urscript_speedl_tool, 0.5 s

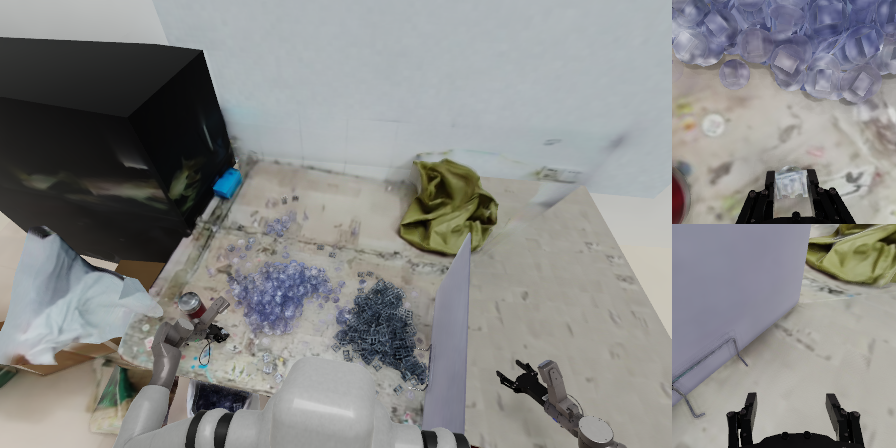R 557 1083 277, -33 56 76, 91 -3 42, 70. L -431 1264 456, 27 90 33, 77 0 -64, 31. Camera 1290, 1 78 62, 100 -1 0

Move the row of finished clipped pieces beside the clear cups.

speedl(in_tool([0.000, 0.000, 0.000, 0.00, 0.00, 0.00]), a=5) # right
rq_move(0) # right
speedl(in_tool([-0.006, 0.001, 0.011, 0.00, 0.00, 0.00]), a=5) # left
rq_move(158) # left
